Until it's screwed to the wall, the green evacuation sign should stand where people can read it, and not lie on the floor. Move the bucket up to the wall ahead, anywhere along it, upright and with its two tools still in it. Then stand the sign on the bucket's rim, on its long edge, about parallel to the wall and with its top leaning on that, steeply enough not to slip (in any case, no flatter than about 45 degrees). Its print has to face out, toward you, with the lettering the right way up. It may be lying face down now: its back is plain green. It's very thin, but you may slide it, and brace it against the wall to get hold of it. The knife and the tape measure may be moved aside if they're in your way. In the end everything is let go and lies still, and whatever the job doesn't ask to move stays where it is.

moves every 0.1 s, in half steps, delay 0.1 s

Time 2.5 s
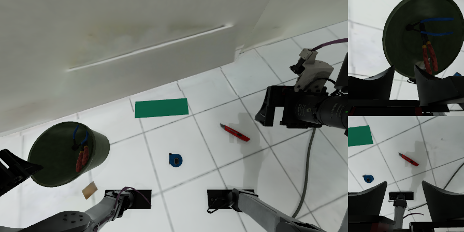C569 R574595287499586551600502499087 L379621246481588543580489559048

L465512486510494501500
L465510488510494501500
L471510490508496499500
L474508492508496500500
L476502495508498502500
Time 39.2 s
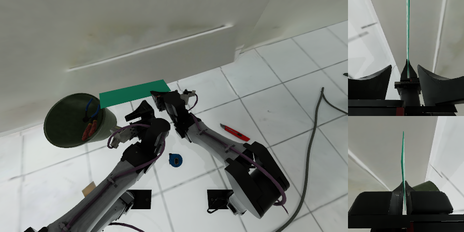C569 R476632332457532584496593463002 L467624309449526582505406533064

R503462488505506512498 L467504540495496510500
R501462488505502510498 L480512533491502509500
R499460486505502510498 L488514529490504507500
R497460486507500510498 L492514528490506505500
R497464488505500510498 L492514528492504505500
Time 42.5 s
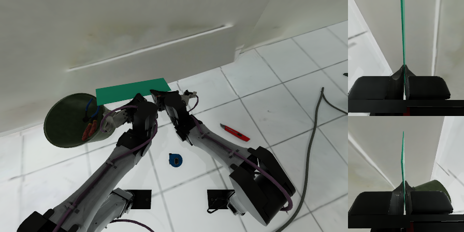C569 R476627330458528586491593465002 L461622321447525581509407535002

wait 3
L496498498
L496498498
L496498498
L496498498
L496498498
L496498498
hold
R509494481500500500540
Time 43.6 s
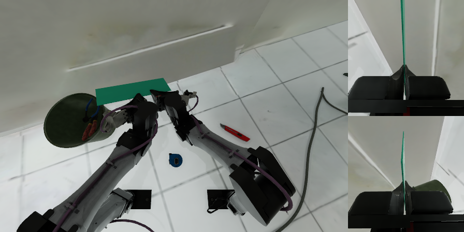C569 R476627330457528586491593465002 L460622321447525581509407535002

R521488459500500500540
R532480434500500500530
R541470420 L508502502
R536476438 L508502502498506498499
R544490469501504484500 L478496501492504494499
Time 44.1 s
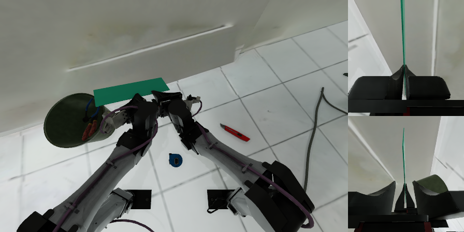C569 R480621320455526586489594466044 L459622321444524579509407535002

R553506491498504470500 L450488497487502489499
R550508499500504470500 L452474501493502486499
R549494511506502470500 L452454501497502482499
R551488521508502468500 L448458499491504479499
R552482529508500466500 L436460496489502479499
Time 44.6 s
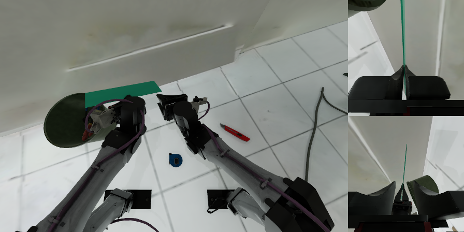C569 R487625319461537585505592462044 L447621318443538573504412548002

R552470529510498467500 L436452498491504477499
R552466527510494465500 L440452500489506477499
R551466523510492465500 L442452500487508477499
R555466519510492465500 L444454504485510477499
R557468518508492464500 L443458508483510479499
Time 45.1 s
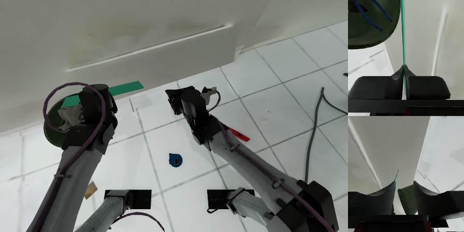C569 R497624324469544584525589462044 L429613315445553564489419558002

R557468516508490466500 L447470513481512481499
R561464514506490464500 L445478509477512479499
R567464510504488462500 L442482504475510478499
R560462508506488466500 L452482505481510481499
R562460506506488466500 L450484503481512481499
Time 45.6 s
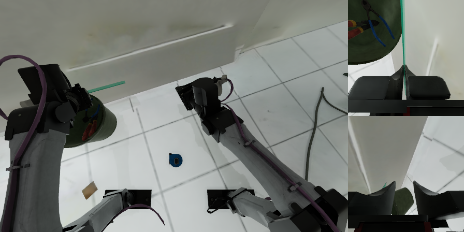C569 R510621327477553582548579462044 L413607314453572551476434571002

R566464500504486464500 L444486495479512479499
R564464500504486468500 L442488496481510481499
R568460496504486466500 L442494496483512481499
R571460490502484466500 L438500494481512481499
R567462490502484468500 L440504494483512481499
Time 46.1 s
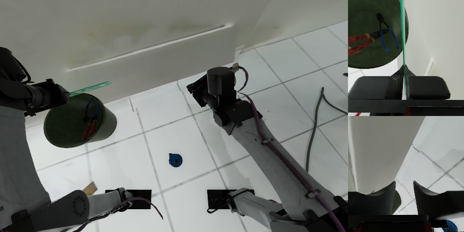C569 R522619327483560578564567462044 L400604310461584539467449579002

R569458488502484468500 L446512497487512483499
R563462484502484470500 L458514497491514485499
R559462484502484472500 L466514498493512486499
R547466487503486478500 L474514500495512488499
R539468486503486482500 L488512505499510492499
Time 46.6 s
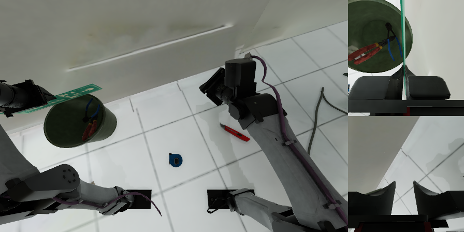C569 R533615325488565575577554465044 L389605307469590531464459584002

R535472486501488484500 L498510506500510494499
R533472486503490486500 L504506506500508494499
R527472490505492488500 L502506506500508494499
R525476488503492490500 L502508506500506494499
R525476488502494492500 L502512506500506494499
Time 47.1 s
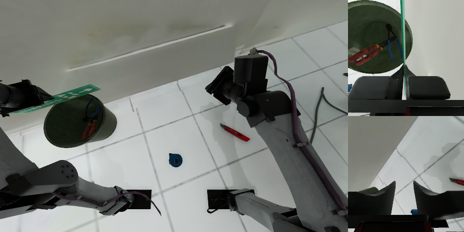C569 R538614323490568573582547468044 L388605307470590532466459585002

R525476490502494492500 L502510504500504496499
R525476490502494492500 L500508502
R519476491504496494500 L500506502
R512478493504496496500 L500506500
R508480493 L498506500
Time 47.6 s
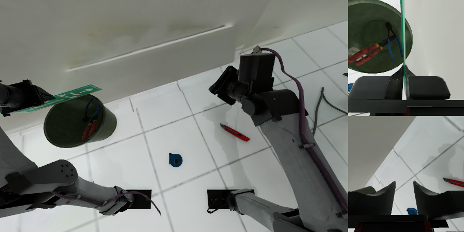C569 R541613322491569572584544469044 L389606308472590533467459585002

R508480495 L498508500
R508482495 L500506500
R510482495 L500504498
R508484497
R504488498
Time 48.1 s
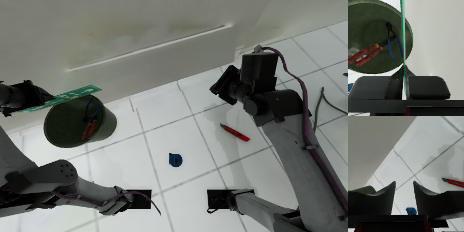C569 R542611321491568573585544470044 L389607308473591532467460585002

R500496498
hold
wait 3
L498504506496500498499
L495512512494500498499
L495510514494500498499
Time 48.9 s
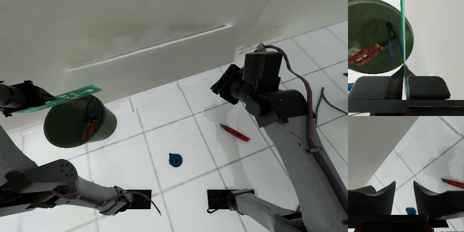C569 R542610321490568573585544471044 L388608308474592531466462586002

L495508514494500498499
L497502514
L495502516496500502499
L499502512
L497506512
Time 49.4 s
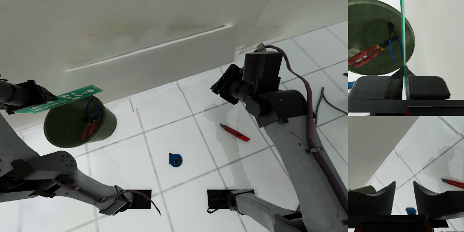C569 R542610321490568573585544471044 L387611310477593527465466587002

L498506508
L500506506
L502508504
L504504500
L504504500
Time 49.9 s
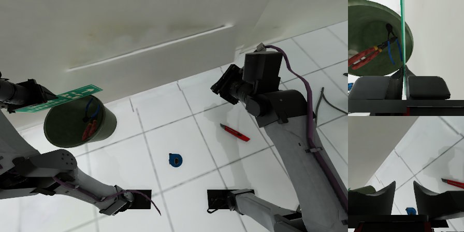C569 R542610321490568573585544471044 L386611311476593528465465587002

L504504500
L504504500
L504504500
L504504500
L504502500
L504502500
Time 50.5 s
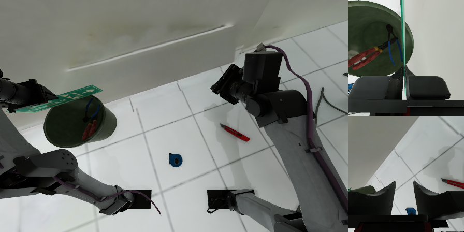C569 R542610321490568573585544471044 L386611311475593527466465587002

hold
hold
hold
L502494500
L502486498
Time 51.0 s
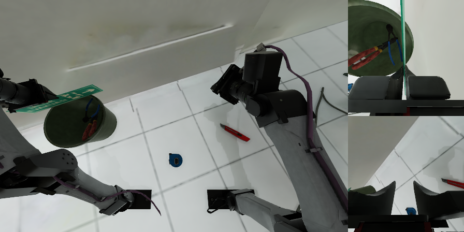C569 R542610321490568573585544471044 L386611311475593526465466587002

L500484504
L493488510
L491488509506500502499
L494488508506500502499
L494488508506500502499
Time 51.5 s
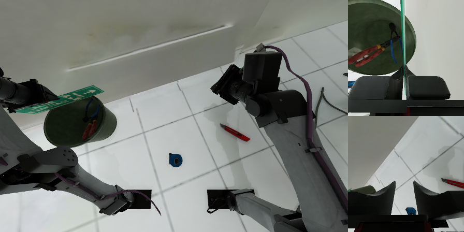C569 R542610321490568573585544471044 L387611310476594524465469588002

L494488508506500502499
L494490506
L496494504
L498496502
hold
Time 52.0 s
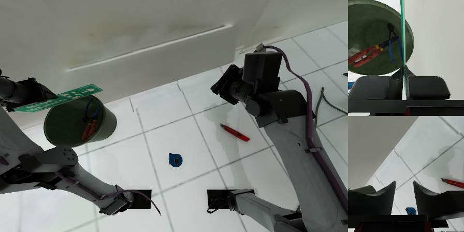C569 R542610321490568573585544471044 L387610311475593526465466588002

hold
hold
hold
L500500504502502500522
L497500510504502500522
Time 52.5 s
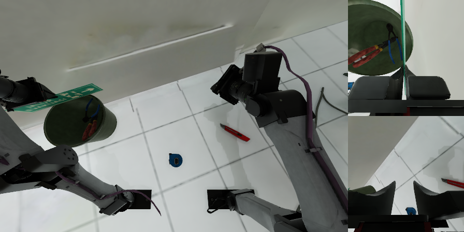C569 R542610321490568573585544471044 L387609311475593526466466588015

L495502514504500502515
L493502516
L493500518506500502500
L493496518508500502500
L493494518514500505500
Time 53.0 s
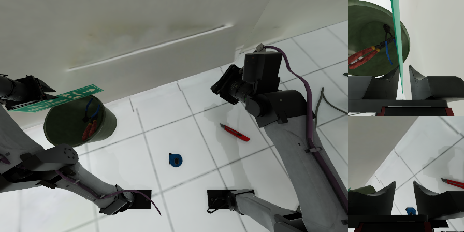C569 R542610321490568573585544471044 L385608314473591530467462586023

L497494516516500505500
L504488506520500505500
L508470500524500507500
L510464499528500508500
L508468500528500508500
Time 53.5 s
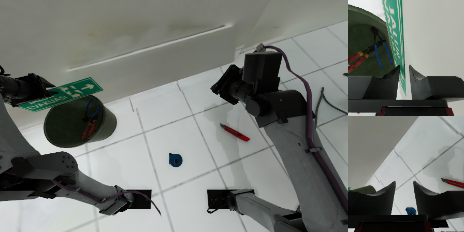C569 R542610321490568573585544471044 L383608320467583545470446579023

L506480500526500508500
L504486498526500508500
L504490496528500508500
L502488496530498508500
L502490494530498508500
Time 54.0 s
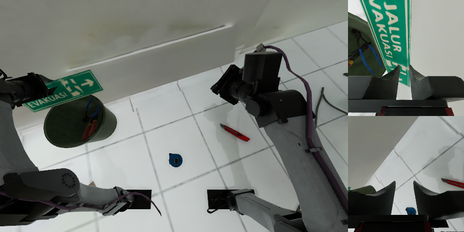C569 R542610321490568573585544471044 L382608324462571559476431568023

L502492494530498508500
L505494488520500503500
L507496482510500499500
L510476475
L510458467
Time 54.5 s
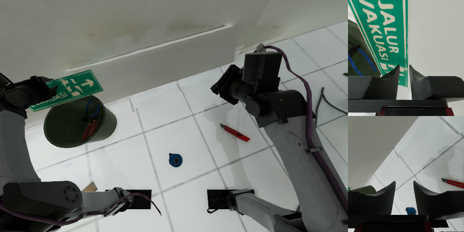C569 R542610321490568573585544471044 L382608325460563567477423559023

L520448443
L525438427506498504500
L532444412506498506500
L536466406
L529490424
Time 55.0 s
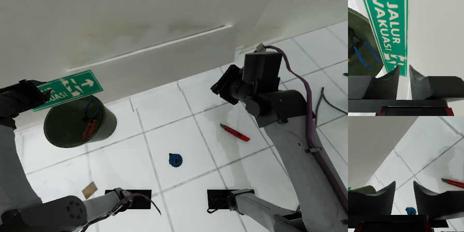C569 R542610321490568573585544471044 L387598312458561567476421556023

L526484430
L528472430
L526446436
L521420449502504506500
L510426473505506508500
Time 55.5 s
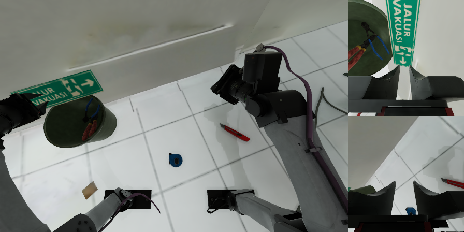C569 R542610321490568573585544471044 L391592300460564565474424559023

L503448486507504510500
L503484490504504506500
L505492490
L505494490
L503494490
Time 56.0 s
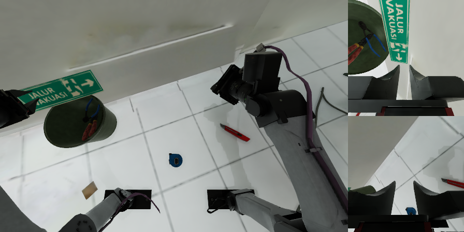C569 R542610321490568573585544471044 L391588300460562567476422558023

L503494490
L504496492
L504500496
L502506498
L498508500
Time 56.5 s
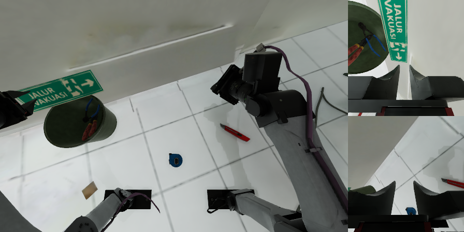C569 R542610321490568573585544471044 L392587299459561568478421557023

L498506502
hold
hold
hold
hold
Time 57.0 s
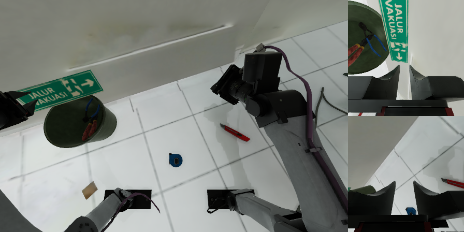C569 R542610321490568573585544471044 L392587299459561568478421557023

hold
hold
hold
hold
hold
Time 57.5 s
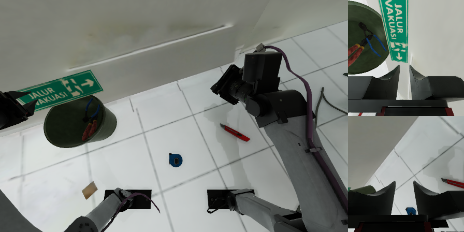C569 R542610321490568573585544471044 L392587299459561568478421557023

hold
hold
hold
hold
hold
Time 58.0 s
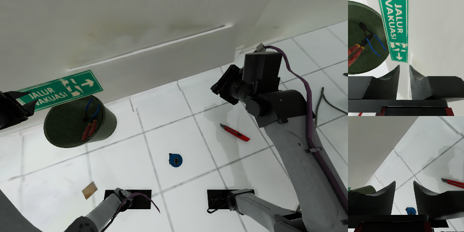C569 R542610321490568573585544471044 L392587299459561568478421557023

done
